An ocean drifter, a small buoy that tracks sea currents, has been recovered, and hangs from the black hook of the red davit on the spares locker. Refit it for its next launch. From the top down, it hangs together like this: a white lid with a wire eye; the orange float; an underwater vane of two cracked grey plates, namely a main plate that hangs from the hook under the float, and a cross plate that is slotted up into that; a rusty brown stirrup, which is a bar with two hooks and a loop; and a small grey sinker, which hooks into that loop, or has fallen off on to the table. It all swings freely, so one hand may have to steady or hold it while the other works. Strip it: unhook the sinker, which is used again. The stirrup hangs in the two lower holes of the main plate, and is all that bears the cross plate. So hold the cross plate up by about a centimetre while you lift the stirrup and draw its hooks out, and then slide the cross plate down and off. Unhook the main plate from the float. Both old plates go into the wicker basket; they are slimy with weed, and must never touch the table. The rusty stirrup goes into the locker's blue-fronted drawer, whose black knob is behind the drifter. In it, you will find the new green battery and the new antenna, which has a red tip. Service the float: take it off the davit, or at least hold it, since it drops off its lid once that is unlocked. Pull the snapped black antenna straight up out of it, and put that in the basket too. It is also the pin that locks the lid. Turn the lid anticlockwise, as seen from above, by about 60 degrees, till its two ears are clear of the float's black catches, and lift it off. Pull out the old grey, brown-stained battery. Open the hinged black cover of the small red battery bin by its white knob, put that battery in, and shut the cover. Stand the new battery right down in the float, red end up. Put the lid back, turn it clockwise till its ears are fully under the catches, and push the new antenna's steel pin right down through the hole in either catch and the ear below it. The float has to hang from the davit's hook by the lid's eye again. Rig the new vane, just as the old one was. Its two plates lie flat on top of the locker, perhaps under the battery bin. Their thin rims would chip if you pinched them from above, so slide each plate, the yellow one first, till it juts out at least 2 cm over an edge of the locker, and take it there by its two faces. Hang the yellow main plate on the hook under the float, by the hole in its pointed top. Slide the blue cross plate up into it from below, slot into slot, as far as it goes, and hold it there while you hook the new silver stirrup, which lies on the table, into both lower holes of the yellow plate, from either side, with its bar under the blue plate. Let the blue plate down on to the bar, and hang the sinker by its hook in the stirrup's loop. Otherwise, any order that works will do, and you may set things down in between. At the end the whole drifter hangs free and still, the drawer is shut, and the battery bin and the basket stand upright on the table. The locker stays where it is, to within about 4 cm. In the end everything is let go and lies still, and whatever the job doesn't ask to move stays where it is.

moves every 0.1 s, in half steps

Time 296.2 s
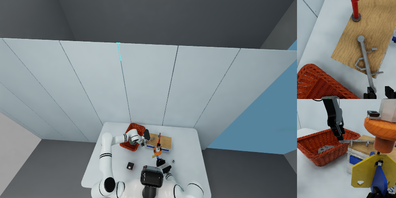C547 R530804336467553578592500539005e569742221 L496797371520595526524521405028e434698331

L484502499526520484500
L486502498527520481500
L485504496525518482500
L485504494525520482500
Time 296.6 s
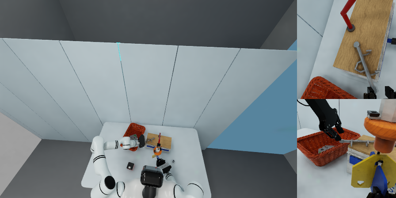C547 R530804336467553578592500539005e569742221 L495797371537584539513536408028e419702324

L485504494525520482500
L485506492523518482500
L486506490524520484500
L488508490525520482500
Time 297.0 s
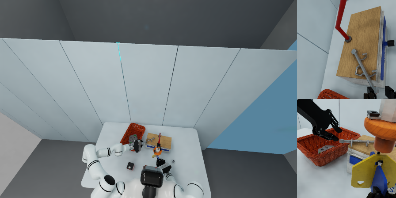C547 R530804336467553578592500539005e569742221 L494797370554570547505552415028e406712312

L488510490523518482500
L488514488524512486500
L494510491528508487500
L496514488531500491500
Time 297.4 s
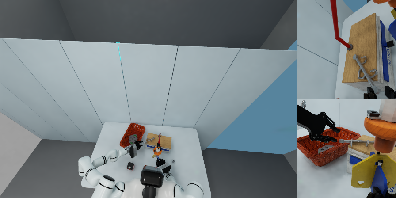C547 R530804336467553578592500539005e569742221 L493797370564556553502567426028e401724298

L494516489534494495500
L498516488534492495500
L498518488532490495500
L502516489534490495500
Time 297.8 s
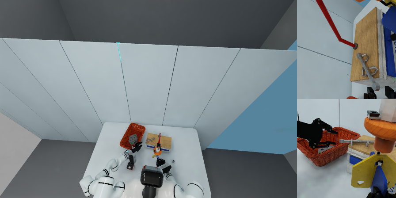C547 R530804336467553578592500539005e569742221 L491800369562537569506586450028e412744273

L505514491533492493500
L505514491533492493500
L507510493535492492500
L509504493519496493500
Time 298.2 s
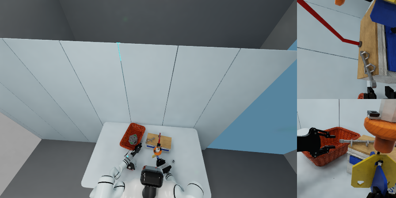C547 R530804336467553578592500539005e569742221 L491803368559517579510595472028e429754264

L511498494503500493500
L504494501
hold
hold
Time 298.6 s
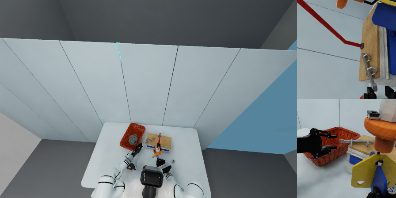C547 R530804336467553578592500539005e569742221 L492802368559516579512595472028e431754264

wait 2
L508502513
L516504524
L520502527
L518502522
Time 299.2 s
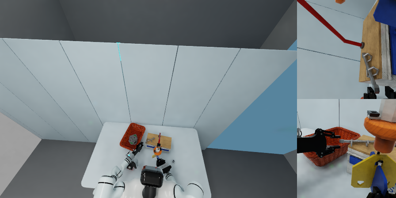C547 R530804336467553578592500539005e569742221 L494803372559516579511595472028e432755268

L513500516
L510500513
L510502513
L510502513
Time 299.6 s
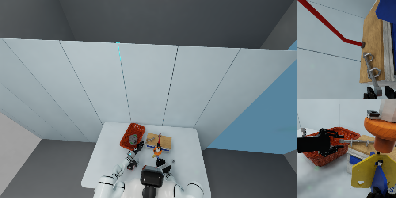C547 R530804336467553578592500539005e569742221 L496804374559516579511595472028e434755271

L510500511e495498517
L510500511e493498517
L503502508
L501502504500500502472
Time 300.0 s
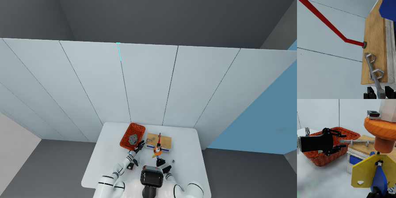C547 R530804336467553578592500539005e569742221 L497804376559516579512595472022e433755273

L500502500500500502472
L502500500500500500484
L502500500500500500491
L502500500500500500491
L500500500500500500491
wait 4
L494488487
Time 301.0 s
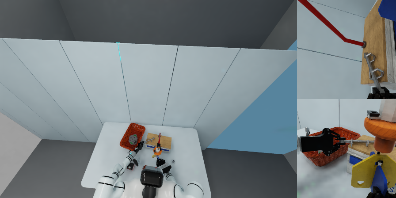C547 R530804336467553578592500539005e569742221 L497803376559516579511595473010e433755272

L488474474
L474486451
L466506437
L466514428
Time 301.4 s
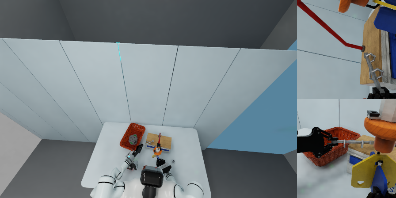C547 R530804336467553578592500539005e569742221 L494801366560516579511595472010e429753263

L479506457
L483508458489498498491
L486506448481498495491
L486518448471496494491e454472465
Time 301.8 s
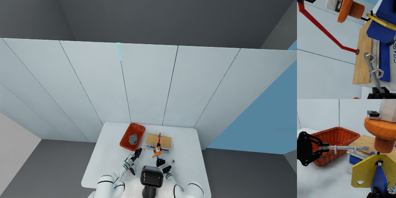C547 R530804336467553578592500539005e569742221 L492802356559521578514592464010e425750255

L489520459465496493491e451470482
L495516466462496490491
L495518466462496492491
L496518464462498492491
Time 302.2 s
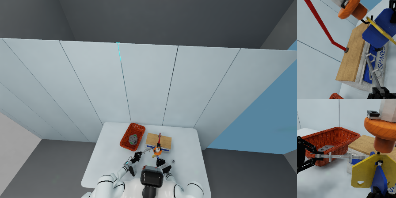C547 R530804336467553578592500539005e569742221 L492806349560537571522577441010e416745253

L497514466465498493491
L499514468465498493491
L501514467464498491491
L499514468464498491491
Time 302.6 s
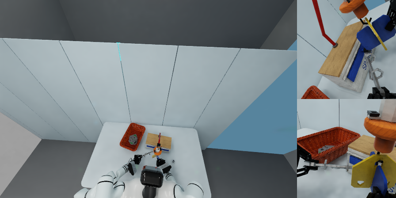C547 R530804336467553578592500539005e569742221 L492809342561551561529557423010e408740258

L501512467464498491491
L501512467464498491491
L501512467464500491491
L501512467464500491491
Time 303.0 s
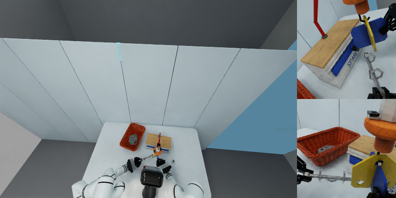C547 R530804336467553578592500539005e569742221 L493812334564561547534532411010e401734268

L501510469464498491491
L501510469464498491491
L501510469464500491491
L520518483474500492491
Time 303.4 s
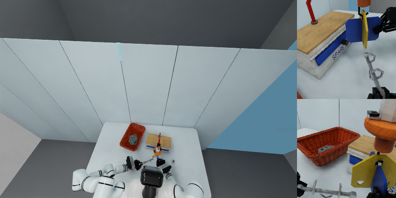C547 R530804336467553578592500539005e569742221 L494815327568567531536506407010e398729281

L540526496485500492491
L563530500492500489491
L570528507500500490491
L574526509502500489491
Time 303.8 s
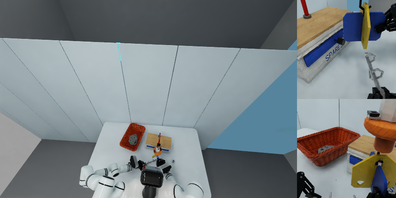C547 R530804336467553578592500539005e569742221 L504822328571565528537500407010e405735287

L575516514504500487491
L570506519506500487491
L560498519506502487491
L540498512504502489491
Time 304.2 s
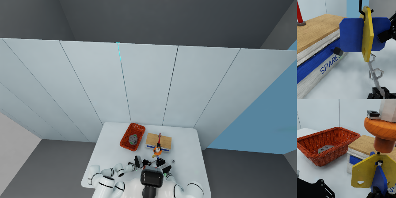C547 R530804336467553578592500539005e569742221 L516824331576558530537500407010e413741290

L526480510504500489491
L521464507504500487491
L513456504503500491491
L501460504
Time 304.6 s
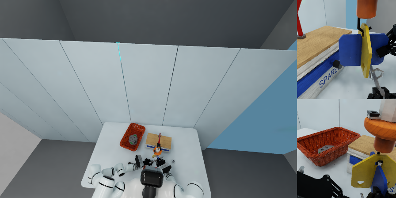C547 R530804336467553578592500539005e569742221 L520817332580552531536499407010e413741291

L496478503
L494498501
L496502501
hold
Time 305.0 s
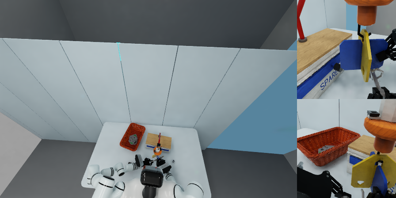C547 R530804336467553578592500539005e569742221 L519815332580552531536499407010e412740290

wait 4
L497500509
L495500517500498500491
L493500521
L493500521
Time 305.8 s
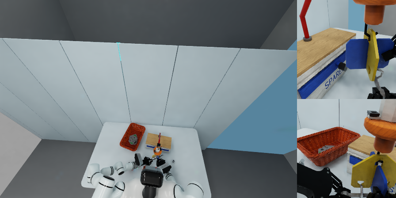C547 R530804336467553578592500539005e569742221 L518815335579552532538499407010e412740292

L493500519
L493502517
R500506500 L498508511
R500512500 L499514504
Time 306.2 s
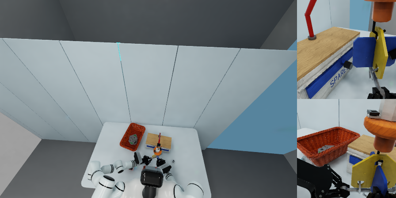C547 R530804336467553579592500539005e569742222 L516817338579552532538500407010e412738296

R498516500 L504508499
R498516500 L504502499
R498510500500500500520
R498502500500500502520
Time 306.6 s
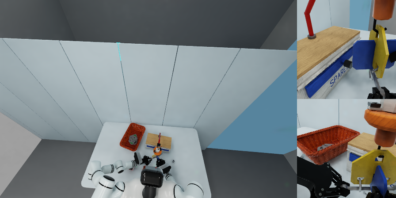C547 R530807336468552579592500538014e570743223 L516817338579552532538500407010e413738296

R500500498500498500516
R500502498
hold
hold
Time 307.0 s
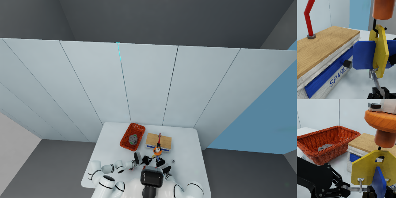C547 R530806336467552579592500539023e571742222 L517817338579552532537500407010e413738296

hold
R510486474
R521470452
R525468443
R545496465498502500515
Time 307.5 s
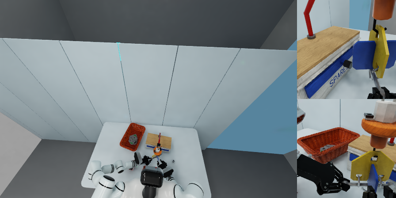C547 R534802329467552579592500539026e576736217 L517817338579552532537500407010e413738296

R562522484498502500515
R570532497500498498510
R566530498
R571528499
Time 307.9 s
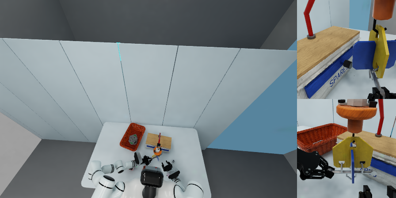C547 R547807328467552579592501538038e591733221 L517817338579552532537500407010e413738296

R571530499
R568530497
R569530499
R571528501
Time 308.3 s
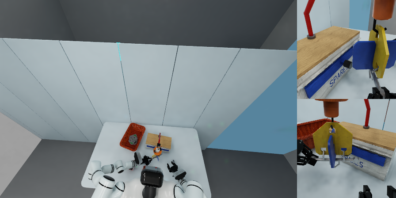C547 R561813327467552578592501538038e604730230 L517817338579552532537500407010e413738296

R571528501
R571528501
R565526502
R543514505
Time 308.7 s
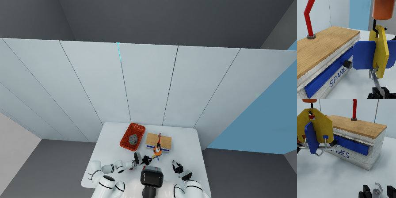C547 R574819327467553578592501539038e612728238 L517817338579552532537500407010e413738296

R529516506502492498500
R523522502500488500500
R527524506499488496500
R519514507502490498500
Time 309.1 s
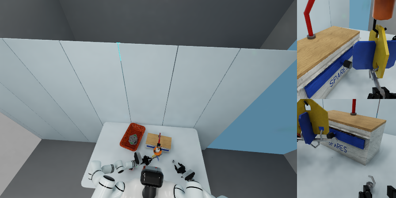C547 R579823327462553576590500544038e614729246 L517817338579552532537500407010e413738296

R509514505502488498500
R503514506500486498500
R499512508500488500500
R499510506500488500500
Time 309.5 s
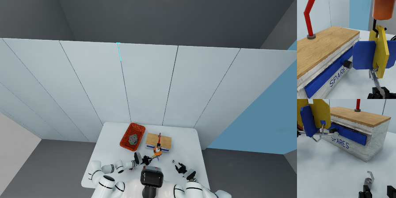C547 R580826327457554572586500551038e615730252 L517817338579552532537500407010e413738296

R497512505500488500500 Le500506490
R497510507500490500500 Le500506490
R497510505500490500500
R496506503500494500500
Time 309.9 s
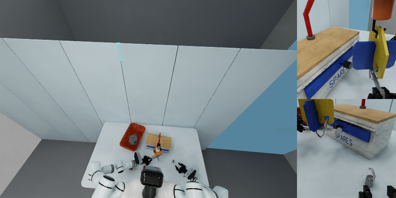C547 R580828328452555569582500557038e615731257 L517817338579552532537500407010e413739295

R496502503
R494498501
R496498501
hold
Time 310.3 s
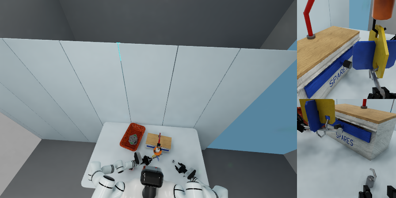C547 R580828328452555569582500557038e615732257 L517817338579552532537500407010e413739295

hold
hold
R489514518
R479524532
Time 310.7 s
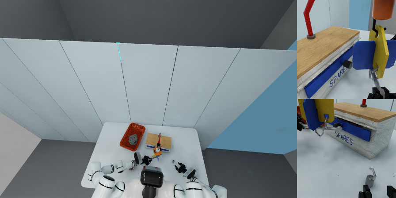C547 R579830329452555569582500557038e614733258 L517817338579552532537500407010e413739295

R471524537500498500500
R479514524
R485512519
R486514516
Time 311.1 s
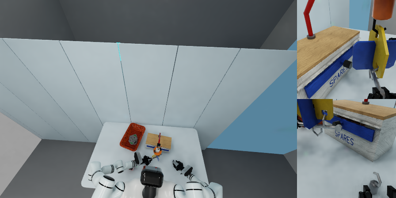C547 R576833334452555568582500558038e611736262 L517817338579552532537500407010e413739295

R484514517
R486512514
R489506508
R491504507
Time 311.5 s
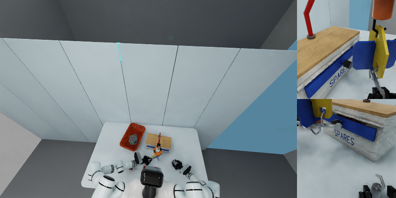C547 R574835337452555568582500558038e609739264 L517817338579552532537500407010e413739295

R491508509
R489508510e483516505
R485508510
R492508503
